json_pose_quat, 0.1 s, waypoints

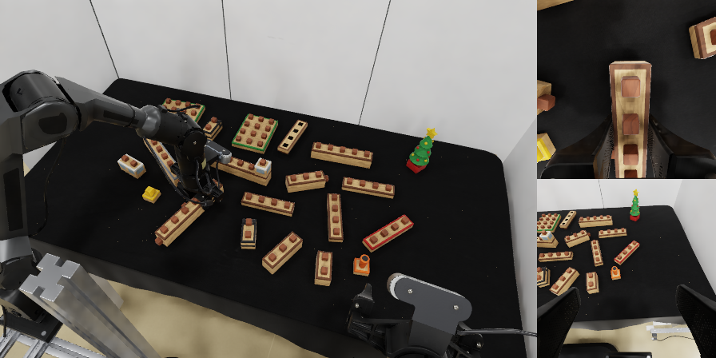R 96 -311 250, 83 0 -56, -1 -100 -1, 101. L 300 124 34, -1 1 -100, -31 -95 -1, 31. Camera -133 -193 736, 60 20 -77, 32 -95 0
{"right": {"position": [0.096, -0.311, 0.250], "rotation": [0.004, -0.883, 0.006, -0.469], "gripper": 0.101}, "left": {"position": [0.300, 0.124, 0.034], "rotation": [0.005, -0.988, 0.155, 0.005], "gripper": 0.031}}

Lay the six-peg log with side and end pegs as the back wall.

{"left": {"position": [0.300, 0.123, 0.024], "rotation": [0.006, -0.988, 0.151, 0.002], "gripper": 0.027}}
